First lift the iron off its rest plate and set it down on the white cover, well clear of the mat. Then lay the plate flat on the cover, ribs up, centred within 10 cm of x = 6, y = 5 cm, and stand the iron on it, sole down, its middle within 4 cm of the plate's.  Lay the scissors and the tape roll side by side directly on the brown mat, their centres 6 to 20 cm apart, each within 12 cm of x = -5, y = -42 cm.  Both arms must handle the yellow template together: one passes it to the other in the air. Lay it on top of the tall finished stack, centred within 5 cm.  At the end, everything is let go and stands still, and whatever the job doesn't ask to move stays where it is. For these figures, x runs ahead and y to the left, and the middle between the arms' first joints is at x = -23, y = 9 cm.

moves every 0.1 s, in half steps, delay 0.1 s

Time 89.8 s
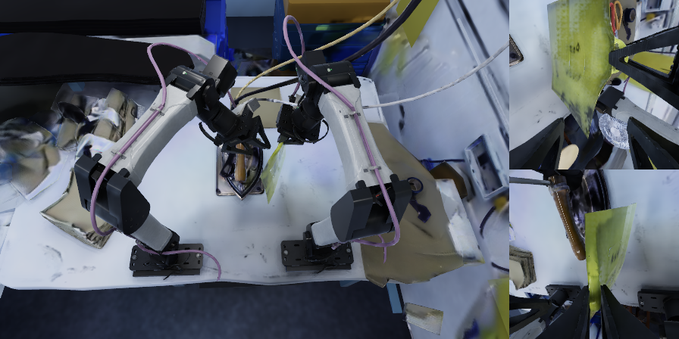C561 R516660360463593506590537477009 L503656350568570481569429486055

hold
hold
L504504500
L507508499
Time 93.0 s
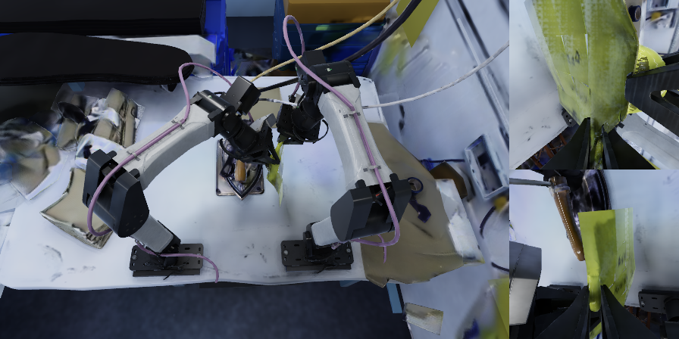C561 R515661361463593505590538477009 L514668347568571481569429485008

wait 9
R500500500500500500528
R500500500500500500528
R500500500500500500521
L507494505
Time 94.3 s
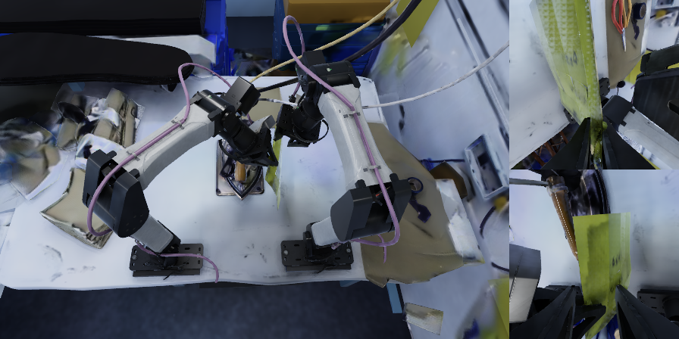C561 R516661361464593505590537477035 L513668346566572480571431486008

L507494505
L507494505
L507494505
L507494505
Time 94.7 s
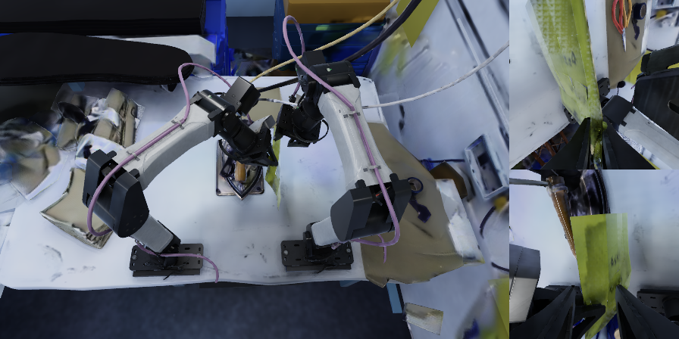C561 R516661361464593505590537477035 L513668346567572480571431486008

R509496504503500499500 L506496502
R519494506509502495500 L504498502
R548488515517504485500
R575482522527508477500
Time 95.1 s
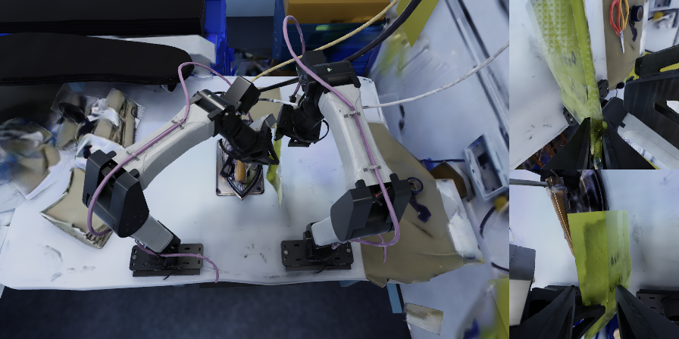C561 R517661361465593506591536477035 L514668347567572482570430485008

R596476531536510470500
R605472535542508466500
R600474537540506467500 L498488495498498499492
R593478536535506467500 L493476495498496499492
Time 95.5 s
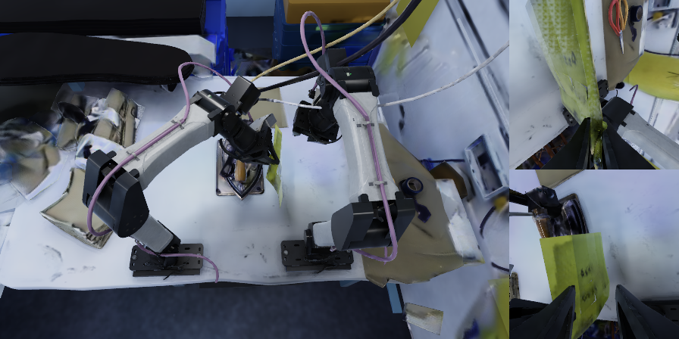C561 R530658364477595522593528476035 L514668347568571481570430485008

R569482533529502473500 L483442493498488499492
R549486529524500479500 L472412489498482499492
R528488522517498485500 L454400492497472501492
R517488518513500490500 L438404498494464504492
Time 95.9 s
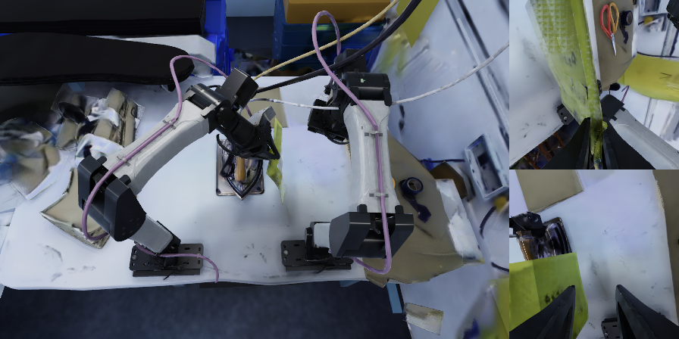C561 R540657366488594532595520476035 L513658347571569486568428485008

R511490515511500494500 L408440523488448508492
R507490514510500496500 L387470544487436512492
R506490511510500497500 L363496565485424511492
R506490511510500497500 L355502574487420510492
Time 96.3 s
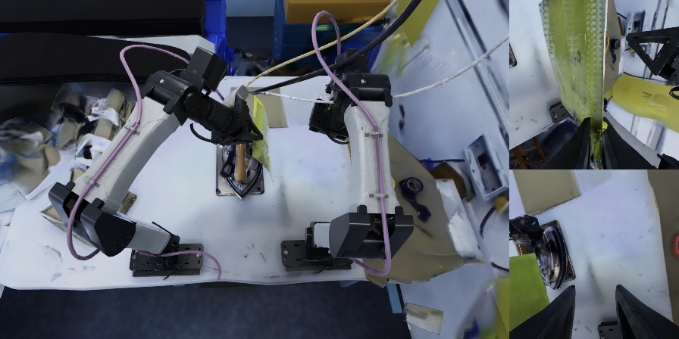C561 R541657367490594534596519477035 L500644352574567504567426502008

R505492509507500499500 L351508573488416508492
R504494506 L350514566486416507492
R502498505 L349520552485414505492
L345518544487412505492
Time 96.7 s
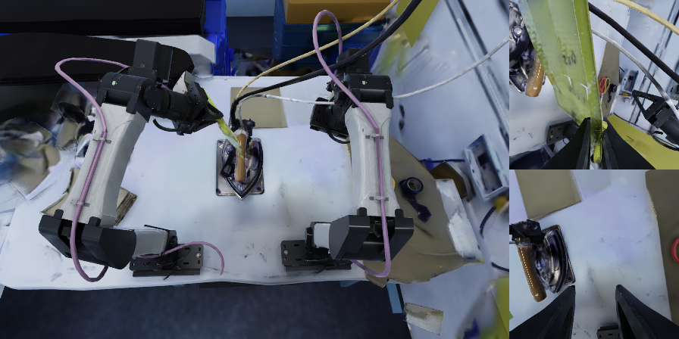C561 R541655368491592537596519478035 L480641362567568530562426527008

L341520530488408504492
L337516524490404503492
L332518515492402503492
L329518510493400501492
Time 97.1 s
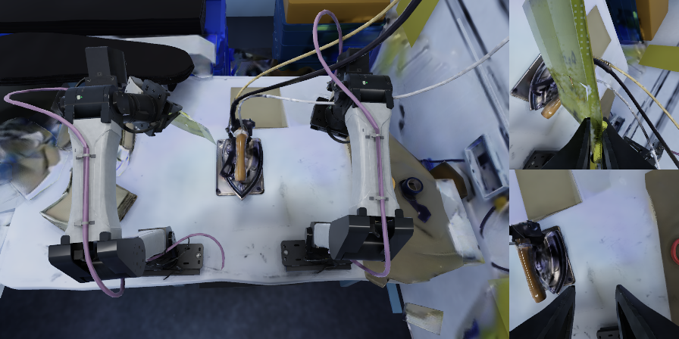C561 R541655368491592537596519478035 L453641367544569557539428557008

L330520503493402501492
L330522497493402501492
L334522488496404500492
L336522478496406500492
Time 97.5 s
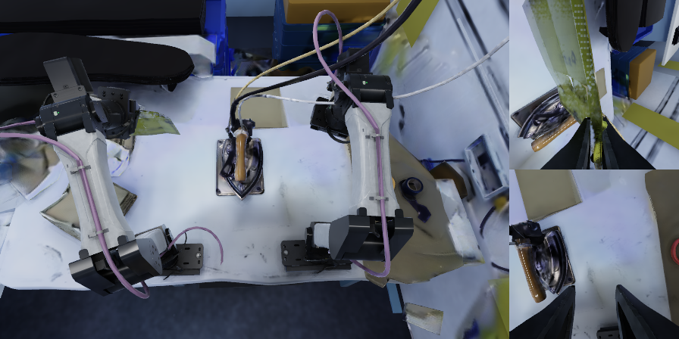C561 R541655368491592537596519478035 L428642367512570570508429570008

L339522466496408500492
L342522459497410501492
L347526452497414501492
L346530448496414500492
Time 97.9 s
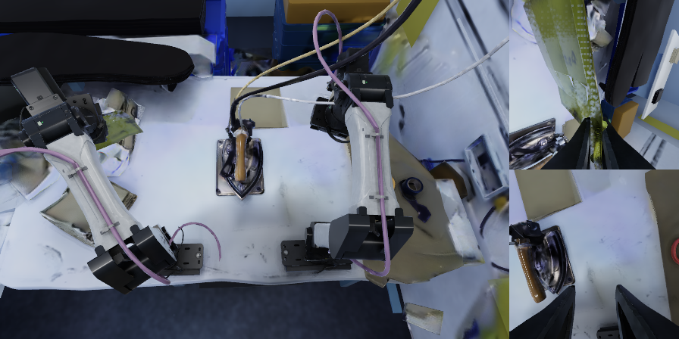C561 R541656369491592537596519478035 L406643362482570569477429567008

L347528446495416502492
L346530443496416500492
L351534441496416500492
L357532439497418503492
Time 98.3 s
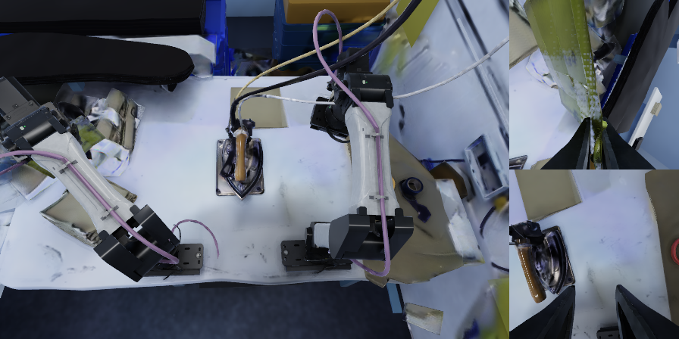C561 R541655369491592537596519478035 L385646355458571556453430553008

L394546448497434503492
L426556454497448503492
L468570461497466503492
L493574465498476504492
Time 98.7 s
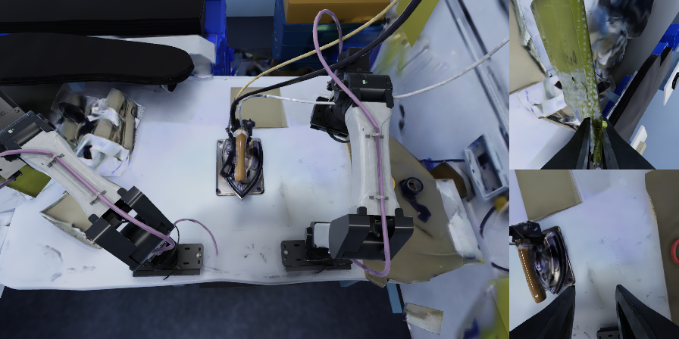C561 R541655369491592537596519478035 L371654349445573541439431540008

L515564463500482506492
L527550461501486509492
L536542461499488508492
L541546458498488506492
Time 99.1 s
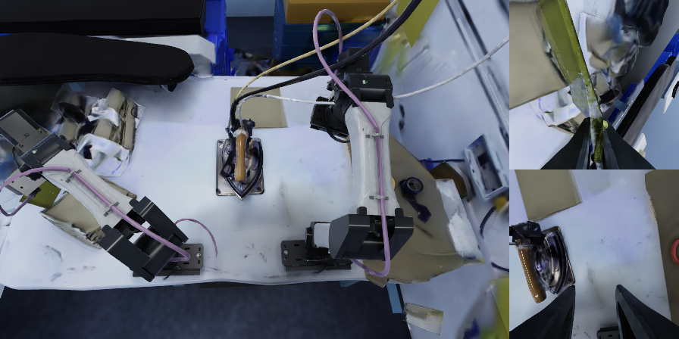C561 R541655369491592537596519478035 L375663345443573539437432536008

L543554459497488503492
L543562459495488502492
L540570460493488501492
L538574461493488501492
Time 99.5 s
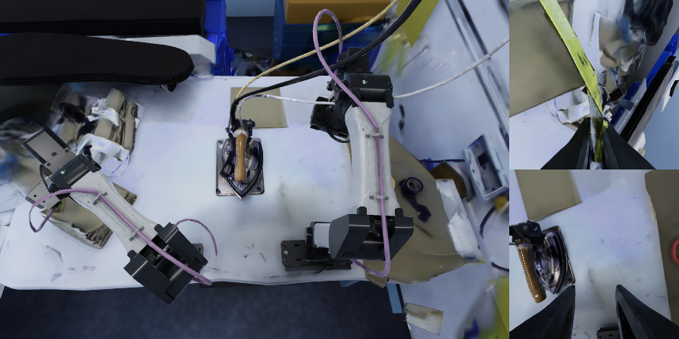C561 R541655369491592537596519478035 L385670340442571540438429535008

L530578463493488501492
L526580463493488501492
L520580467495488502492
L514578471495488502492
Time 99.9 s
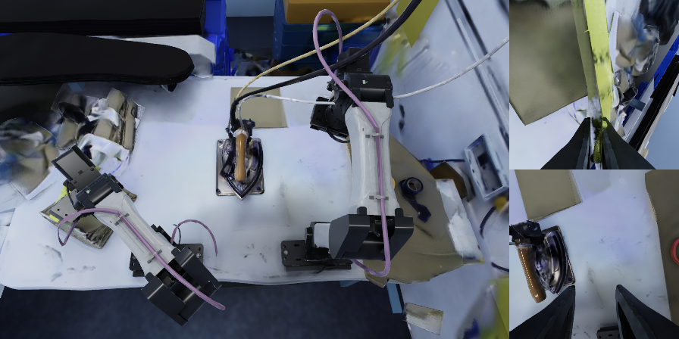C561 R541655369491592537596519478035 L392680336442571540439429535008

L510578476495488502492
L504572480497488503492
L499562482498488506492
L495554485498488506492
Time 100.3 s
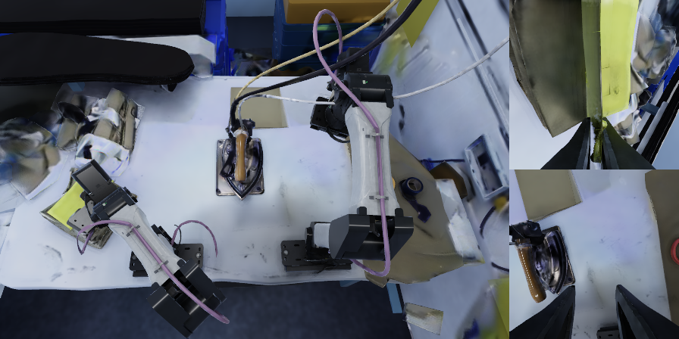C561 R541655369491592537596519478035 L396693333442572539438430536008

L492540488498490506492
L490530487496490505492
L490518487496490505492
L491514485497490503492
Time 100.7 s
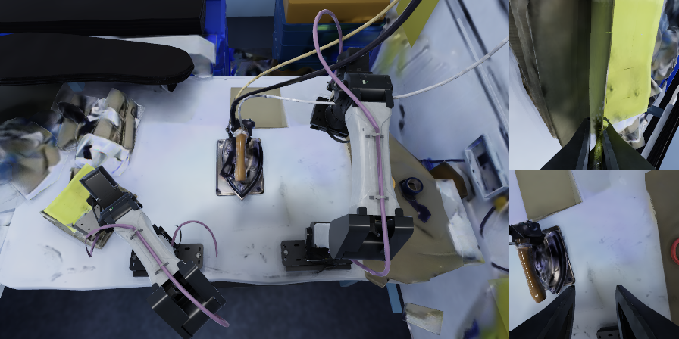C561 R541655369491592537596519478035 L397698333442571539438430535008

L493514484495490502492
L493516484495490502492
L493518484493490501492
L494518482493490501492
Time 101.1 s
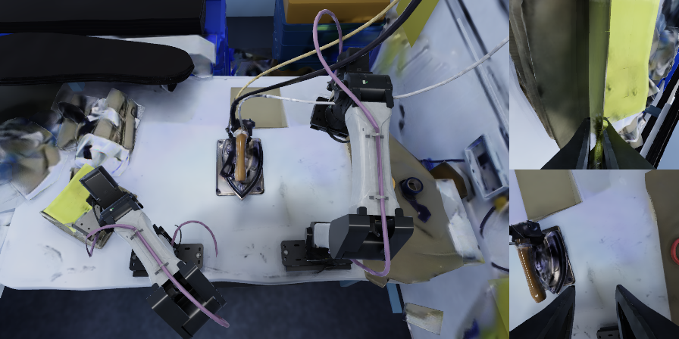C561 R541655369491592537596519478035 L396698334441570540439429534008

L495514485494492500492
L498510488496494500492
L499506493
L500506496
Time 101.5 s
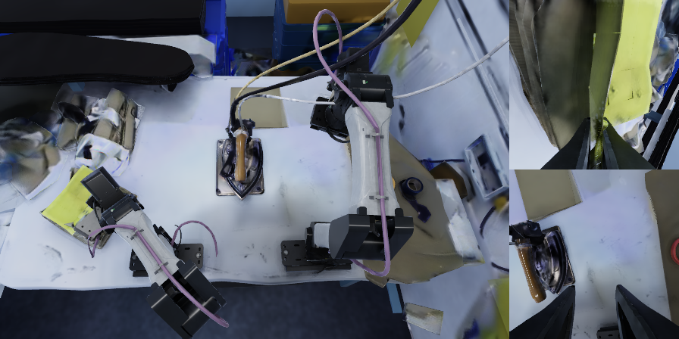C561 R541655369491592537596519478035 L396699332439570536438429533008

hold
hold
hold
hold
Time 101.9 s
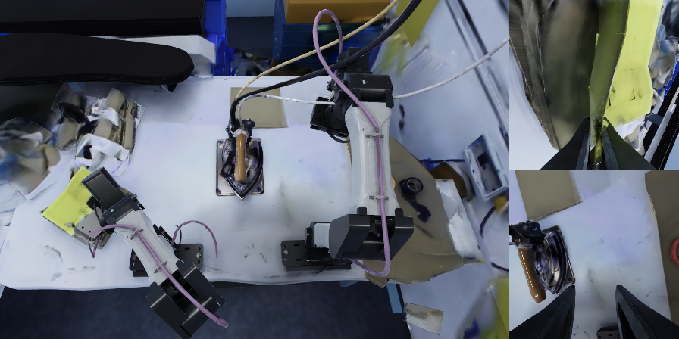C561 R541655369491592537596519478035 L395700331438570535438429533008

L502502501500500500522
L502502501500502500522
L502500501500500500518
hold
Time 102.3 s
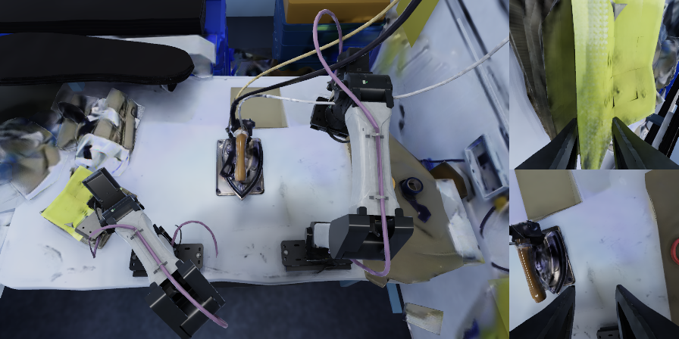C561 R541655369491592537596519478035 L396700331439571535438429534028

hold
hold
L503492497499502497500
L508488497498502495500
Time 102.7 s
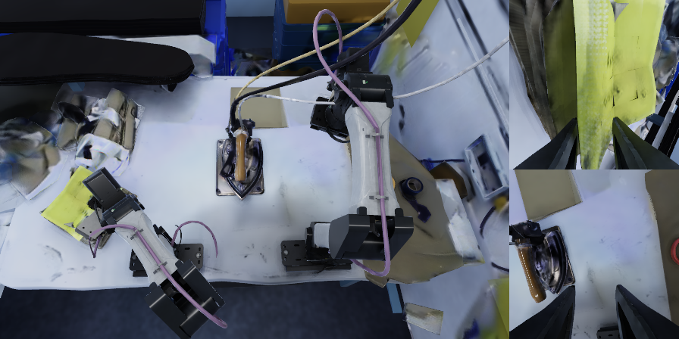C561 R541655369491592537596519478035 L396700331439571535438429534029

L520476489493500486500
L531462489491502479500
L534448486488504476500
L540452486482508471500
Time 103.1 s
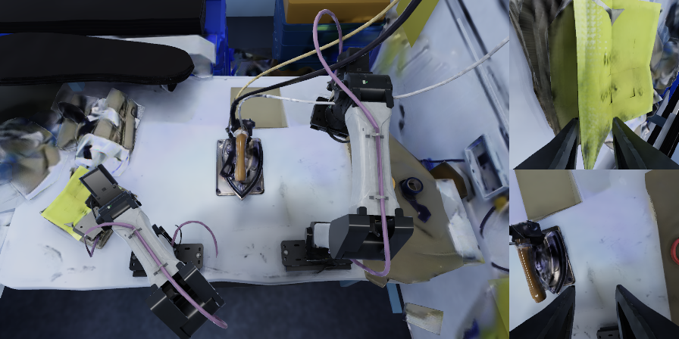C561 R541655369491592537596519478035 L397696330441574532435433535029

L528440494475518470500
L515424506472526473500
L503410514469532476500
L500406515468536478500
